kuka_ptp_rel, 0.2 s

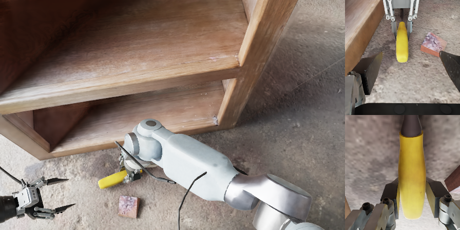R joints -35 88 -31 56 150 21 56, 348 128 24, -10 35 -93, -97 -26 1, 31. L joints 73 -46 -19 -62 -18 -32 70, 296 269 133, 23 -85 -47, -97 -26 0, 72. Camera 103 -3 1212, 34 -3 -94, -10 -99 0

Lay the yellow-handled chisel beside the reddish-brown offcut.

R: PTP_REL {A1 0.05, A2 0.57, A3 0.02, A4 -1.55, A5 0.02, A6 -0.81, A7 -0.64}
R: GRIP(0.0)
L: GRIP(70.5)
